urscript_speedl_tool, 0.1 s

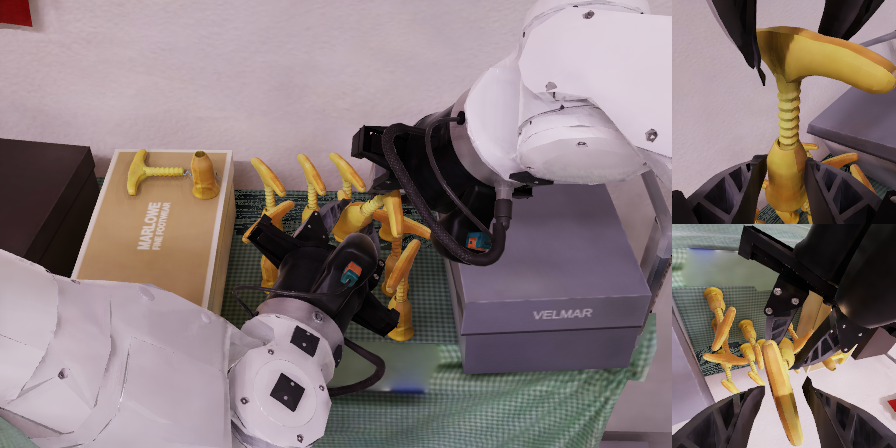R 44 462 516, -40 78 49, -91 -40 -10, 34. L 11 528 547, 32 11 94, 78 53 -33, 28. Camera 728, -1 70 72, 100 2 0

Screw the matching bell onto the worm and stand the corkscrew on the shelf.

speedl(in_tool([0.006, 0.002, -0.127, 0.00, 0.00, 0.00]), a=5) # right
rq_move(151) # right
speedl(in_tool([-0.187, 0.047, 0.008, -0.12, -0.59, -0.99]), a=5) # left
rq_move(255) # left
